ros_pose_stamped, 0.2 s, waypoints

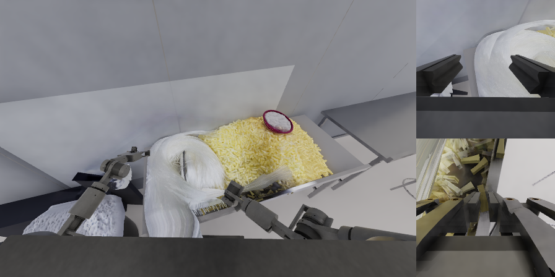R 425 -215 70, 26 -39 -88, -88 -47 -5, 13. L 697 467 257, 74 -1 -68, 0 -100 1, 74. Base. Camera 109 3 1048, 67 1 -74, 1 -100 0
right_pose: {position: {x: 0.4255, y: -0.2150, z: 0.0699}, orientation: {x: 0.830, y: -0.502, z: 0.220, w: 0.103}}
right_gripper: {position: 0.0129}
left_pose: {position: {x: 0.6974, y: 0.4671, z: 0.2574}, orientation: {x: 0.915, y: 0.004, z: 0.403, w: 0.005}}
left_gripper: {position: 0.0742}
base: {forward: 0.0000, left: 0.0000, turn_left: 0.000}

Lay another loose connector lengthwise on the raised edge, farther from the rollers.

right_pose: {position: {x: 0.4233, y: -0.2084, z: 0.0725}, orientation: {x: 0.808, y: -0.537, z: 0.216, w: 0.107}}
right_gripper: {position: 0.0000}
left_pose: {position: {x: 0.6972, y: 0.4674, z: 0.2574}, orientation: {x: 0.916, y: 0.005, z: 0.402, w: 0.005}}
